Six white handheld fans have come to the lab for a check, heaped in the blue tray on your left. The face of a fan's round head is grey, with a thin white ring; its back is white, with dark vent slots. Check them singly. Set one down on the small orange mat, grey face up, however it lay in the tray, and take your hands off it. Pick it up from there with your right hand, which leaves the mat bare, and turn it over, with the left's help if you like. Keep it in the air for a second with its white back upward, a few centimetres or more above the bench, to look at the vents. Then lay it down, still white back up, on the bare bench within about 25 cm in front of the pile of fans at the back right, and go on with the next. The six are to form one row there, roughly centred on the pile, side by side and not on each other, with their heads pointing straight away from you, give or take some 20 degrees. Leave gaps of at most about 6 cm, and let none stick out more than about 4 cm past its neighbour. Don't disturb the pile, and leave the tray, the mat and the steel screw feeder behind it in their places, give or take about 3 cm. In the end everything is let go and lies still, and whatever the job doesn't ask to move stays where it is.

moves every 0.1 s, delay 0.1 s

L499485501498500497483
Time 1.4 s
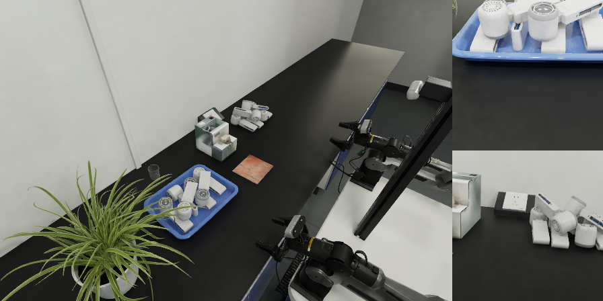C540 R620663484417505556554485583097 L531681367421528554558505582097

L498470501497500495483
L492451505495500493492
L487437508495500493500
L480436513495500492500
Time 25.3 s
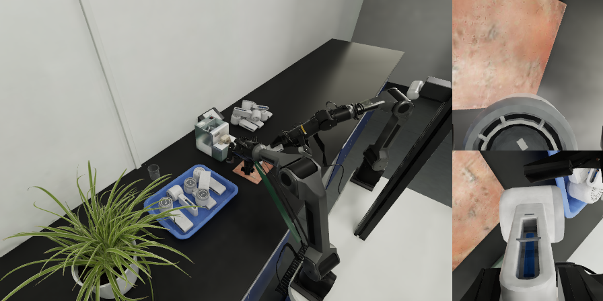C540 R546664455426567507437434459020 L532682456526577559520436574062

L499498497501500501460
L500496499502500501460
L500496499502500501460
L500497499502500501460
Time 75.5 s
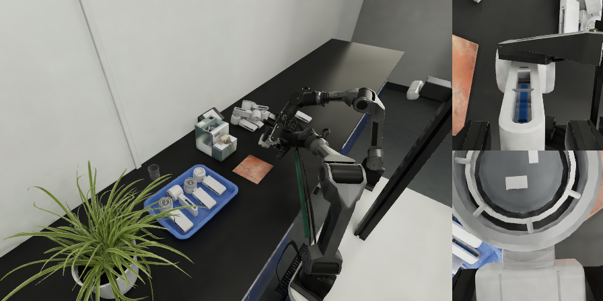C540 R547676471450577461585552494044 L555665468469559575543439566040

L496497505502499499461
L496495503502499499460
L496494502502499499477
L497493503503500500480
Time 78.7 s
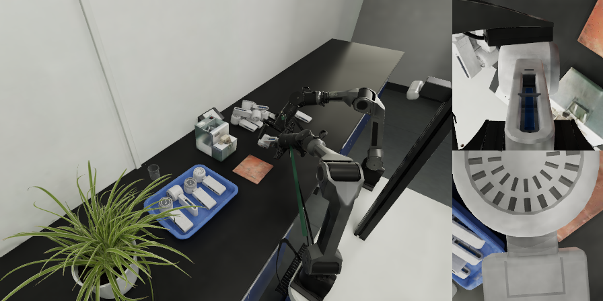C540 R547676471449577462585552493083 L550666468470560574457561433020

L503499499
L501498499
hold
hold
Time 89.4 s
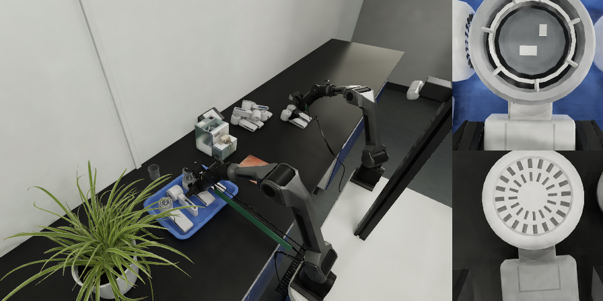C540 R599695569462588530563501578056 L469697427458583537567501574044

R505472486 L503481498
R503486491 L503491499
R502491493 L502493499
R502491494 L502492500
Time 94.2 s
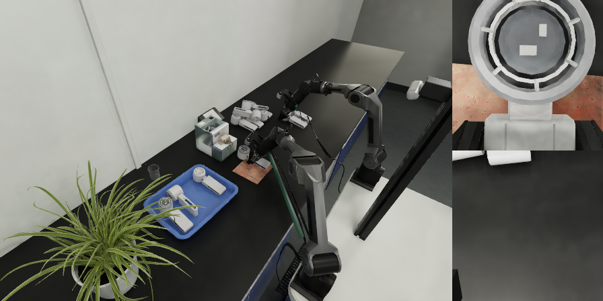C540 R574685541466590525562502578069 L530703476456584533554495584044

R477505474 L492515493497500504490
R478504474 L492511493496500504521
R478504473 L492506493496500504521
R479504473503500500500 L500492488497500504517
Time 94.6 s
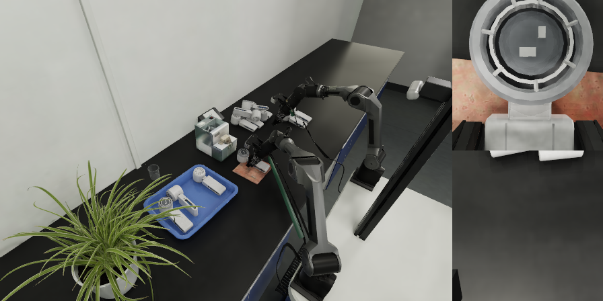C540 R566686531466591525562501578069 L529706476456583533553495584062

R480504473503499500500 L508481483497500504500
R482504475503499501500 L508470479500500504500
R485503478503499501500 L507463478502500505500
R487503482503499501500 L502465478503500506500
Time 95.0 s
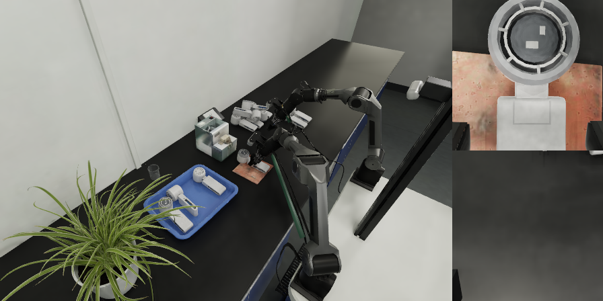C540 R559686520465590526561501579069 L534696473455582536554492584063

R489503483503499500500 L499467477504500506500
R489503482503499500500 L498468475505500506500
R489503483503499501500 L498471476505501506500
R489503482503499501500 L499472475506501506476
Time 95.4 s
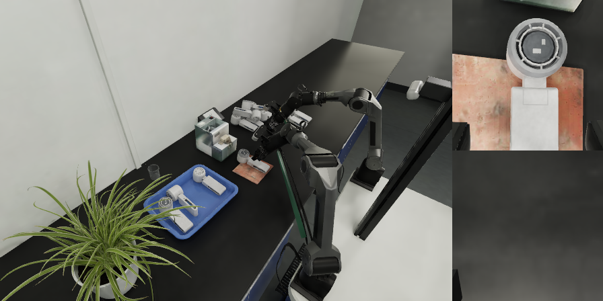C540 R555686513464590526561501579069 L535682467453576544554485583063

R489503481503498501500 L501473473506502506476
R490503482503498501500 L501476474505502506488
R489503479503498501500 L502478472506502506500
R488503476504498502500 L502480470506502505500
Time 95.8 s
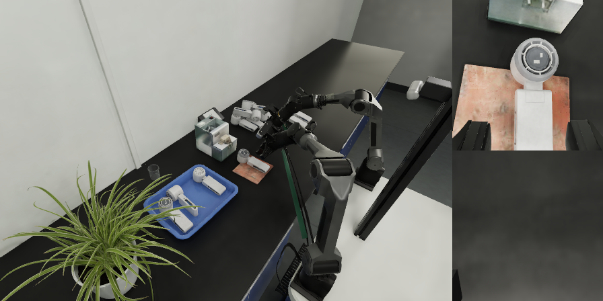C540 R551686505463589526560502580069 L537669460452569554556476580040

R491503483504498501500 L500490477503502505500
R490503480503498502500 L501492477503503505500
R489503477503498502500 L503494474503503505500
R488503471503497503500 L505494469504504504500
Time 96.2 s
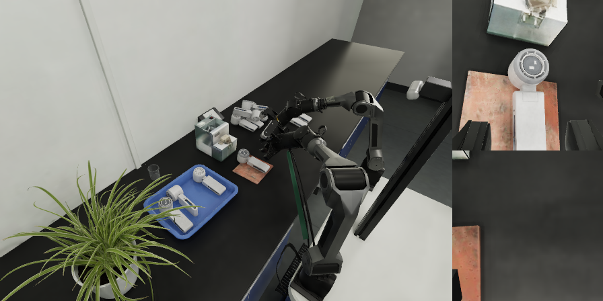C540 R547686495460588527560503580069 L540659450452561564558467574040

R488502468503497503500 L506494468505504504500
R489502467503496503500 L507498467505505503500
R489502467504496503500 L508501467504505503500
R491502470503497504500 L506507473502505503500
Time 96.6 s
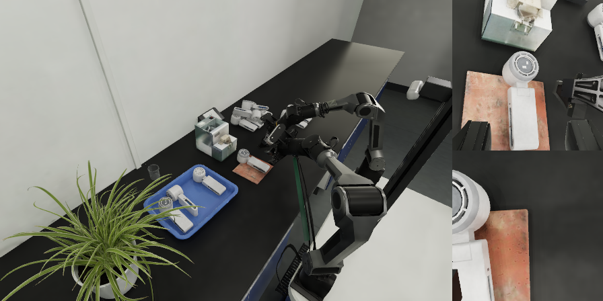C540 R544686483457587526558504582069 L544653440456553572561459567040

R492502473503497503500 L504512480499504504500
R494502481503497503500 L501516488497503504500
R495502485503497502500 L499518495495501504500
R497503488503497502500 L497519500494500504500
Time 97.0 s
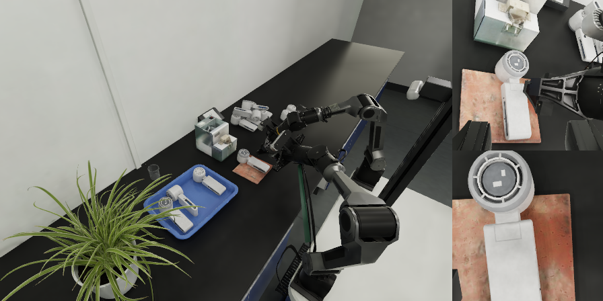C540 R542686474454585525557507582069 L546650434458548577563454562040

R497503490504497501500 L496520502493500503500
R498503495504497501500 L495521502492500504500
R498503497504498501500 L495521502492500504500
R498503498503498501500 L495522502492500503500
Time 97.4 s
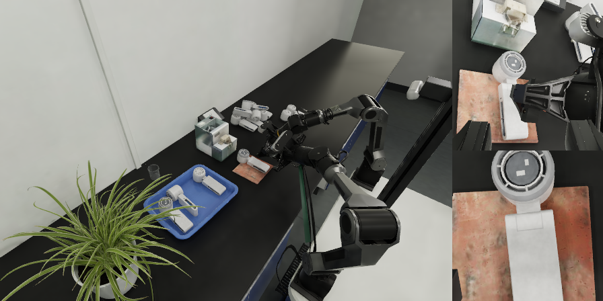C540 R541686470453585525556507583069 L546650434458547578564454562040

R498503497503497501500 L495519502493500503500
R498502496504497501500 L496514501494500503500
R498503495504497501500 L497507501497500502500
R498503498504497501500 L498503500
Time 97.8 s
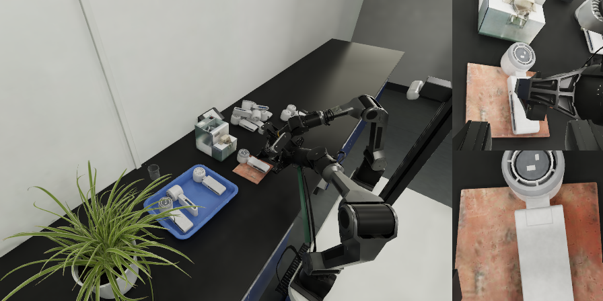C540 R541685467452584524555508583069 L546655435458551575565459564040

R499503501504497500500 L498501499
R499503504504497500500 L498501499
R499503505504498500500
R499503505504498500500
R499503505504498500500
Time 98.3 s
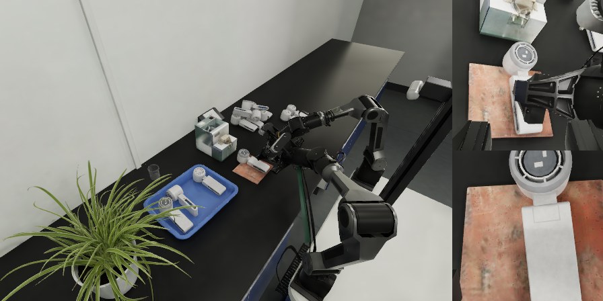C540 R541686466451584525555508583069 L546655435458551575566460564040

R499502503503498500500
R499502502
R500502501
R500502501
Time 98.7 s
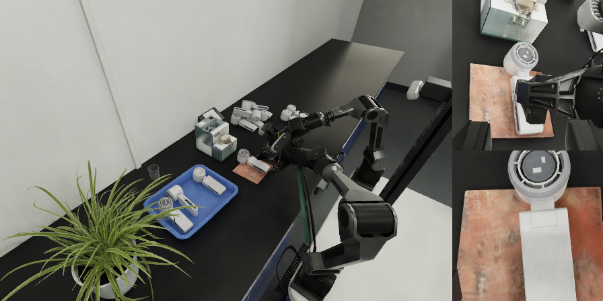C540 R540686467450583526554506584069 L546655435457551575565460564040

R500502501
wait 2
R495509505500500497500
R491517509500499495500
R487524514499499493500
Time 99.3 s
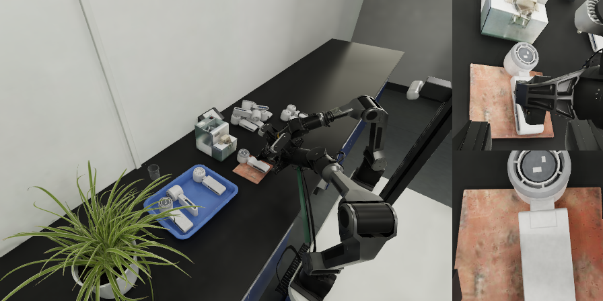C540 R539688468452584526553504585069 L546655434457551575565460564040

R486528516499499492500
R486526515498500493500
R487524513498500494500
R488519511499501497500
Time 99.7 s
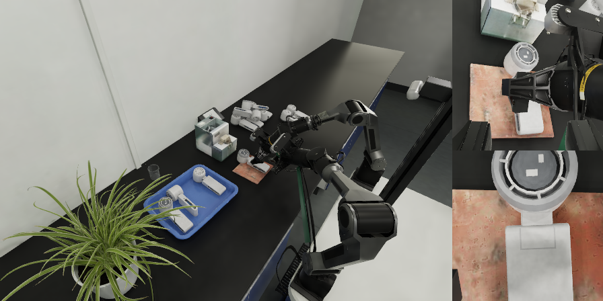C540 R534699473458588524551501586069 L545655434457551575565460564040

R489516509
R490512507
R488509506
R489506506
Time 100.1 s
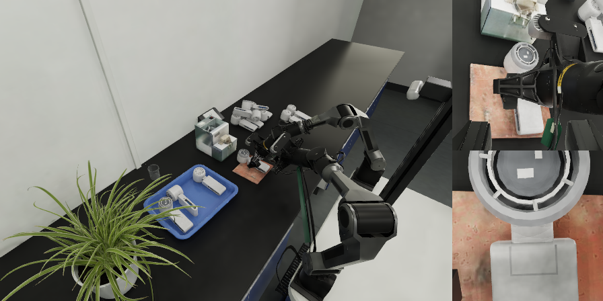C540 R532705474460589524552500586069 L545655434457551575565460564040

R490504506
R493499505499500502460
R495495504499500502460
R496493503500500502460
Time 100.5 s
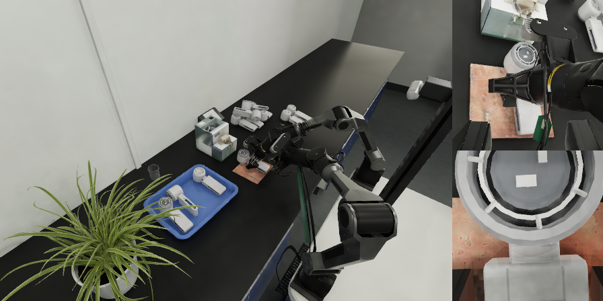C540 R530708476461589524551500586044 L545655434457551575565460564040

R496492501499501503460
R496492501499501503460
R496492501499501503460
R501484499496502502490
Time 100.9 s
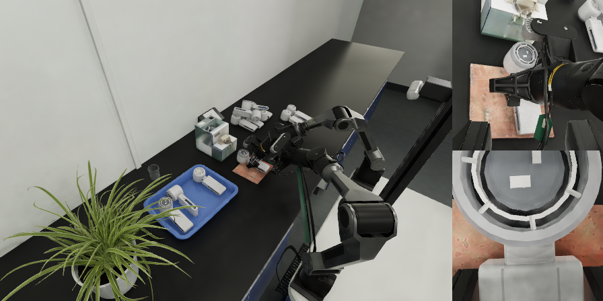C540 R530708476460589524551500586044 L545655434457551575565460564040

R507476497493503500490
R514477492488505499490
R519480488483507499490
R520487485480508500490
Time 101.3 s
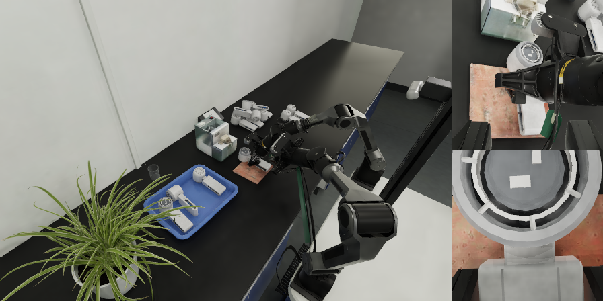C540 R533704474461591516556509583044 L545655434457551575565460564040

R522493483478509499490
R521495482478509500490
R519494481478509501490
R516491481478509502490
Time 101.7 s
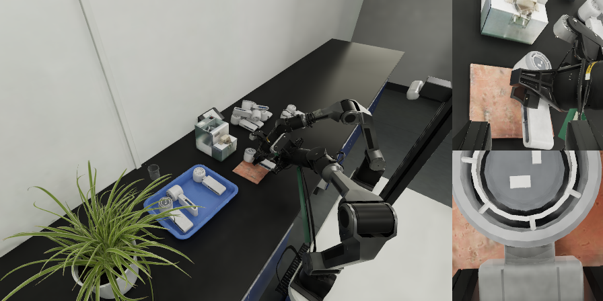C540 R539702469462593499564527572044 L545655434457551575565460564040

R513490481477510503490
R511488482477511504490
R509486482478511504490
R507484484478511505490
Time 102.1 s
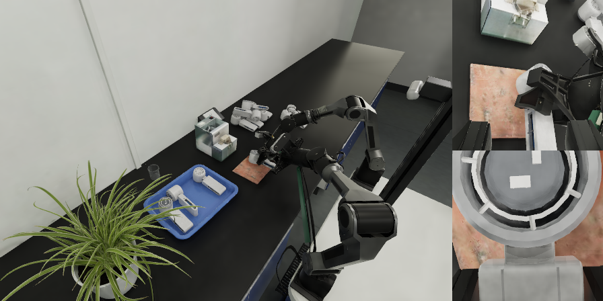C540 R543699463458589482571545554044 L545655434457551575565460564040

R506483485478512506490
R505482487478513506490
R504482488478513506490
R503480490478513507490
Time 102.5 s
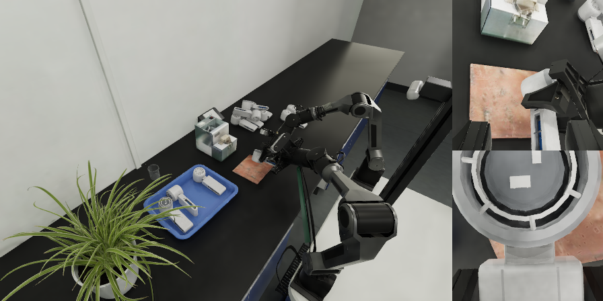C540 R544694461450582472574557536044 L545655434457551575565460564040

R502479491478514507490
R501478493478514508490 L506500505499501500500
R501478494478514508490 L511501511499503500500
R501477497479514508490 L516501517499504500500
